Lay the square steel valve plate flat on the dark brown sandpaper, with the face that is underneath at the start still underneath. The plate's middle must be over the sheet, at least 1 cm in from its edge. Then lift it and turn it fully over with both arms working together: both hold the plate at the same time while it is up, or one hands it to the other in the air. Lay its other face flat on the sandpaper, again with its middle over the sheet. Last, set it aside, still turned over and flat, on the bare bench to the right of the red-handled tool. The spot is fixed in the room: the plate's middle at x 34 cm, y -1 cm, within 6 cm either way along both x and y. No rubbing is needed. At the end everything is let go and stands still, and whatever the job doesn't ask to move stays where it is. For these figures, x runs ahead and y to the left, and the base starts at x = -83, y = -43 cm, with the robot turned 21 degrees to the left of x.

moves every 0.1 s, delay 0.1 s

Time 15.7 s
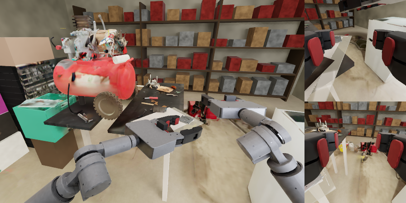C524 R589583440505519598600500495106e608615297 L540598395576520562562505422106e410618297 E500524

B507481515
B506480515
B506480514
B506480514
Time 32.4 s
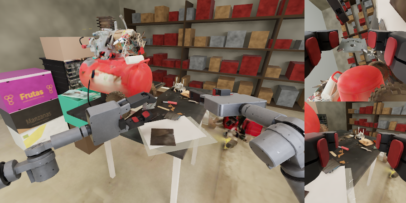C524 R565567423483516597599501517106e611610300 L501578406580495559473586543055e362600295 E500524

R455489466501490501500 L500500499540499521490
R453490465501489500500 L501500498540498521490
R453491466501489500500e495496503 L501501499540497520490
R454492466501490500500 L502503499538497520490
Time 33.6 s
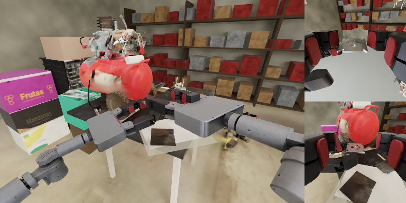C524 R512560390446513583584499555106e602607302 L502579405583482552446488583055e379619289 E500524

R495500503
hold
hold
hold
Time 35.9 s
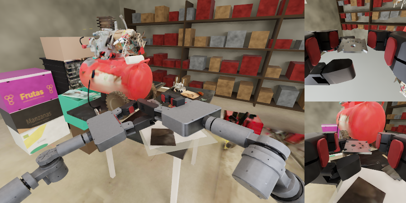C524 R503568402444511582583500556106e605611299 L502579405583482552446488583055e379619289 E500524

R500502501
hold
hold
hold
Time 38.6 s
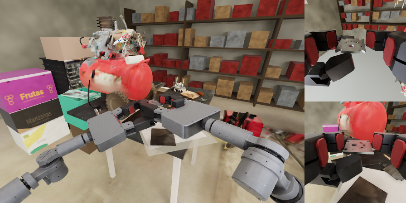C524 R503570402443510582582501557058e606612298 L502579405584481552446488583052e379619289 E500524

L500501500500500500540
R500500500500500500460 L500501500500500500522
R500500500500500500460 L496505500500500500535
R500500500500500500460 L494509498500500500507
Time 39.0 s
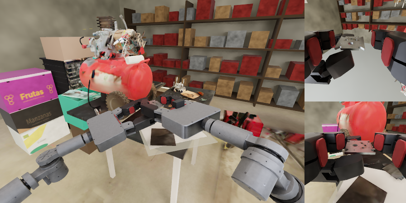C524 R503571402444511582583501556053e606612298 L502579405584481552446488583103e378619288 E500524

R500500500500500500460 L486511491
R500500500500500500460 L478513486
R500500500500500500460 L466511479
L458508475
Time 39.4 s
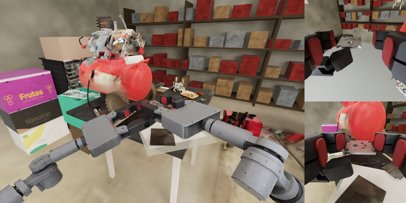C524 R503571402444511582583501556052e606613298 L495582401583480552446489583106e374622283 E500524

L455505471
L455502470
R500505499 L463500475
R501510499 L470499480
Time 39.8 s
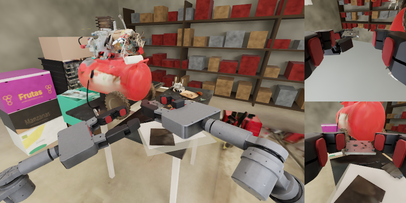C524 R503571402444511582583501556052e606613297 L476583390583480552445489583106e362623269 E500524

R505522497499500499490 L480498487
R508532494 L489499493
R513540490498500499490 L496500496
R516544488497500499490
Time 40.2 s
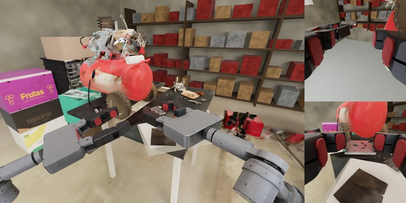C524 R506583399444513582582501557052e611620289 L468582385583480552445489583106e357622263 E500524

R517544488497500499490
R517543488
R513538491498501499490
R508531493e514508481
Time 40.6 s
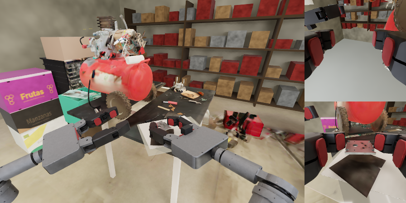C524 R514602395445517582583502556052e618628278 L468582385583480552445489583106e356622263 E500524

R503520497e511503490
R501513499499500499490
R501509500
R500508500
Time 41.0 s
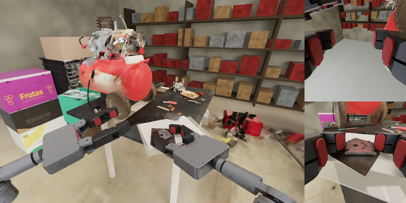C524 R515607394445518582583501556051e622629274 L468582385583480552445489583106e356622263 E500524

R499508500
R500508500
R500506500
R500505500
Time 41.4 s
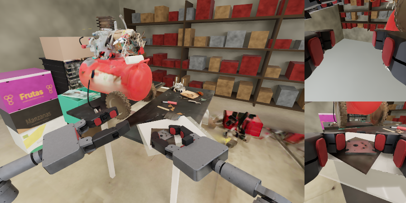C524 R514609394445517582583500556050e622630272 L468582385583480552445489583106e356622263 E500524

R500504500
R500503500
hold
hold
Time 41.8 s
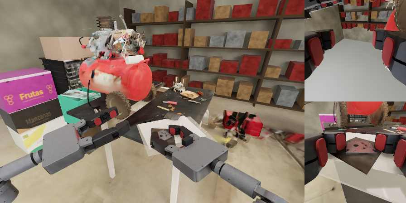C524 R514609394445516582583500556050e622631272 L468582385583480552445489583106e356622263 E500524

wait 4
R500497500
R500494500
R500491500
R500489500
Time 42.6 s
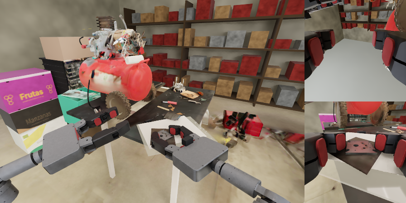C524 R514609394445518582583501556050e621630273 L468582385583480552445489583106e356622263 E500524

R500486500
R500483500
R503483505
R506485510501502500490
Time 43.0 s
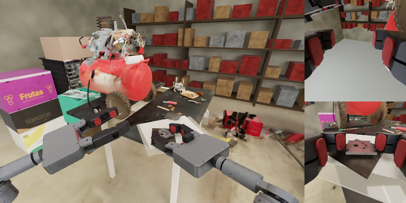C524 R514604395445519581583502556049e621628277 L468582385583480552445489583106e356622263 E500524

R517488525501504500490
R526487539501506500490
R531489546500507500490
R530493546500507500490
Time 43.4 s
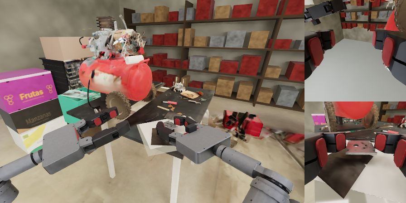C524 R524600409452519586587501548049e621624283 L468582385583480552445489583106e356622263 E500524

R532494548500507500490
R532495548500507500490
R531496548501507500490
R531496548501507500490
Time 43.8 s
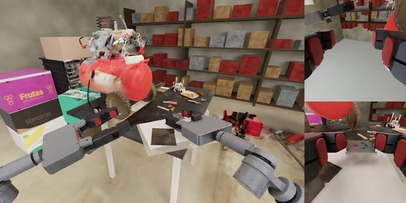C524 R536600427460520590592501540049e621619289 L468582385583480552445489583106e356622263 E500524

R531497548500507500490
R531497548501507500490
R530499548501507500490e485488514
R530503547500507500490
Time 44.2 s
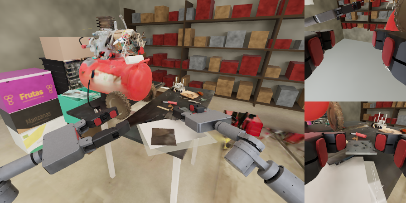C524 R552601450472520594596501529049e617613296 L468582385583480552445489583106e356622263 E500524

R530505546500507500490
R528503545501507500490
R524508537500506499490
R518510528500504499490
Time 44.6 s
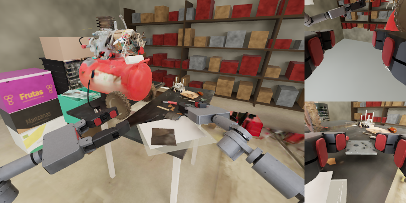C524 R564606469482521596598500518049e611607302 L468582385583480552445489583106e356622263 E500524

R509510515
R501507506501501500490
R499507502e491505498
R499507500
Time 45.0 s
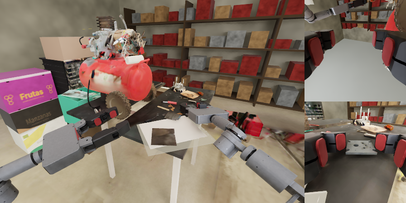C524 R567610473484520597599501516049e608606303 L468582385583480552445489583106e356622263 E500524

R499506500
R499505500
R499504500
R500503500
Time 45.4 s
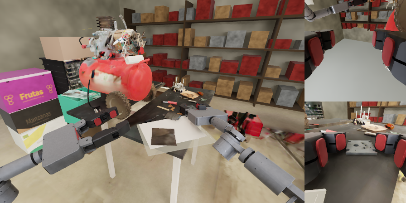C524 R566611473484519597599501516049e606607302 L468582385583480552445489583106e356622263 E500524

R499502500
hold
hold
hold
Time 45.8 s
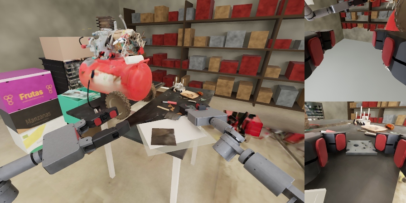C524 R566611473484519597599501516049e606607302 L468582385583480552445489583106e356622263 E500524

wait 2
R500500500500500500540
R500499500500500500540
R500498500500500500540
R500499500500500500527
R500493500500500500539
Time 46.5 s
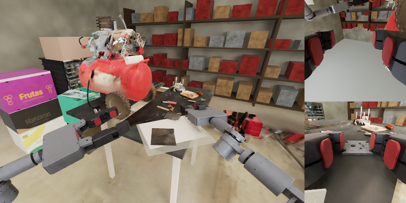C524 R566610473484518597599501517087e606607302 L468582385583480552445489583106e356622263 E500524

R500487500500500500510
R502473495
R502461491
R505466476
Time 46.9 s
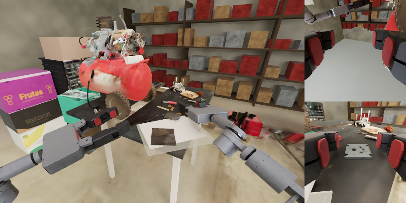C524 R565604471483519597599501517106e608606303 L468582385583480552445489583106e356622263 E500524

R506476462
R507488463
R506495469
R504501480e502512490
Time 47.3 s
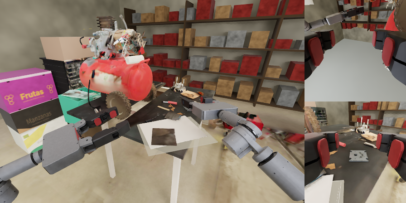C524 R568593456483518597599501517106e614610299 L468582385583480552445489583106e356622263 E500524

R503502488e499508494
R501501495
hold
hold
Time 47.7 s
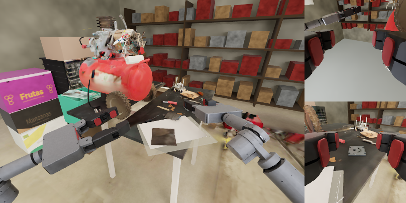C524 R569595453484519597599501516106e616613297 L468582385583480552445489583106e356622263 E500524

hold
hold
hold
hold
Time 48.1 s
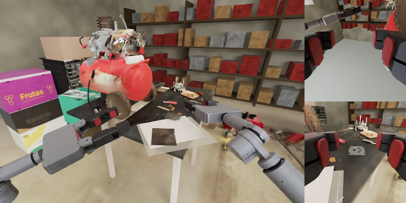C524 R569595453484519597599501516106e616613297 L468582385583480552445489583106e356622263 E500524

hold
hold
hold
hold
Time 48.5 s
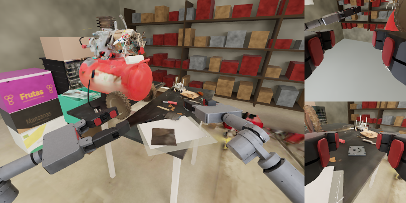C524 R569595453484519597599501516106e616613297 L468582385583480552445489583106e356622263 E500524

hold
hold
hold
hold
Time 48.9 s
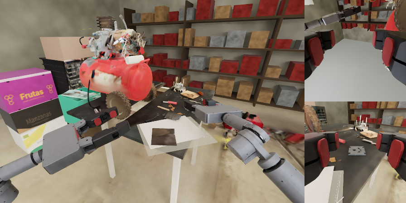C524 R569595453484519597599501516106e616613297 L468582385583480552445489583106e356622263 E500524

done
